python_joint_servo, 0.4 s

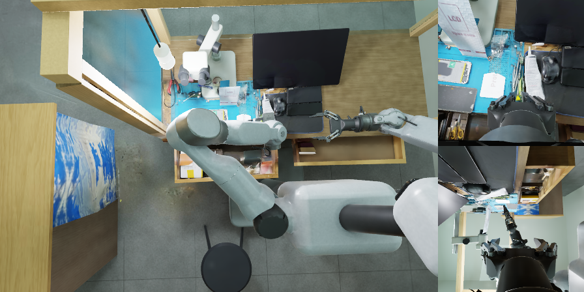R joints 45 20 -119 112 -112 -33 37, 308 -41 184, 0 99 -17, -100 0 0, 89. L joints 123 51 -64 -131 -157 -12 -48, 355 144 61, 35 -4 -94, 9 -99 8, 18. Camera 144 357 1164, 10 0 -100, -3 -100 0
right.servo_j([0.787, 0.357, -2.076, 1.954, -1.949, -0.581, 0.654])
right.gripper.move(0.089)
left.servo_j([2.155, 0.895, -1.121, -2.285, -2.734, -0.218, -0.834])
left.gripper.move(0.018)

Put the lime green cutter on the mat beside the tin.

left.servo_j([2.217, 0.860, -1.194, -2.286, -2.695, -0.216, -0.889])
